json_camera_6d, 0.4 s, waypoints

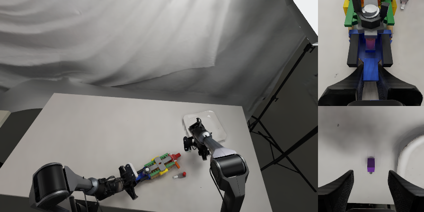R 248 240 922, 34 60 72, 2 -77 64, 54. L -107 371 850, 56 18 81, 52 68 -52, 18. Camera 919, 3 -64 -77
{"right": {"position": [0.248, 0.240, 0.922], "rotation": [-0.938, 0.209, 0.275, 0.015, -0.771, 0.636], "gripper": 0.054}, "left": {"position": [-0.107, 0.371, 0.850], "rotation": [0.639, -0.713, -0.289, 0.522, 0.678, -0.518], "gripper": 0.018}}

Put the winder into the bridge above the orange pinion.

{"right": {"position": [0.248, 0.240, 0.922], "rotation": [-0.939, 0.207, 0.276, 0.016, -0.772, 0.635], "gripper": 0.056}, "left": {"position": [-0.104, 0.366, 0.849], "rotation": [0.620, -0.722, -0.306, 0.530, 0.674, -0.515], "gripper": 0.003}}
